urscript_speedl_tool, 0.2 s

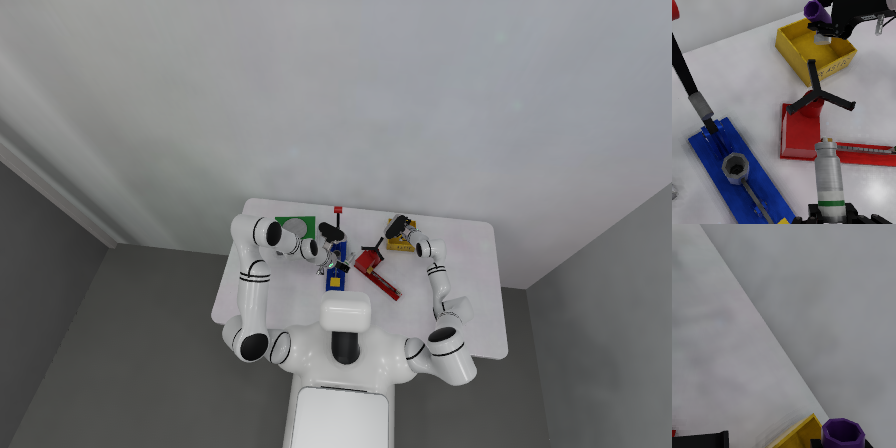R 257 1250 739, -13 69 71, 62 -50 61, 31. L 30 1185 516, 37 90 23, 77 -17 -61, 21. Camera 1379, 0 86 51, 100 0 0

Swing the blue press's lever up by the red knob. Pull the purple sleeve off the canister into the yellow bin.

speedl(in_tool([-0.051, 0.027, 0.123, 0.04, -0.18, 0.20]), a=5) # right
rq_move(181) # right
speedl(in_tool([0.039, -0.009, 0.025, 0.04, 0.46, -0.01]), a=5) # left
rq_move(215) # left
